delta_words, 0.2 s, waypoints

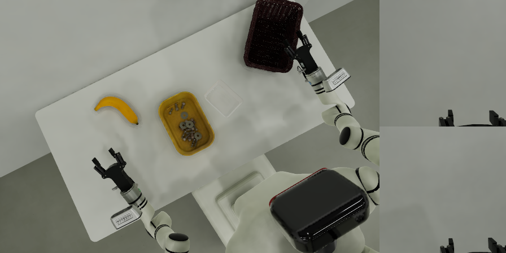R 369 819 399, -56 -21 80, 79 14 60, 60. L -281 787 -19, -52 -35 78, 86 -20 47, 60. Camera 1007, 0 99 10, 100 0 0

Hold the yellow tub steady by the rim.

R left 2 up 1 near 1 tipaway 0 close 35 L left 1 near 1 tipnear 1 close 36
